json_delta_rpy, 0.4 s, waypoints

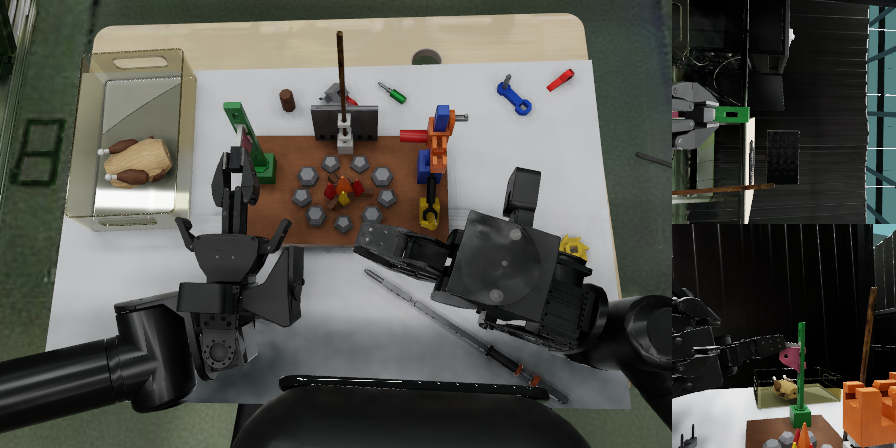R 304 12 196, 31 95 1, 2 0 -100, 18. L 403 168 185, 97 -2 24, -2 -100 0, 13. Camera 137 8 821, 29 6 -96, 1 -100 -6

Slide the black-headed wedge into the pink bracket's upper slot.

{"right": {"position": {"x": 0.1, "y": 0.0, "z": -0.1}}, "left": {"position": {"x": 10.1, "y": -0.8, "z": -1.5}, "rotation": {"roll": -0.1, "pitch": 0.1, "yaw": 0.5}, "grip": 0.00}}
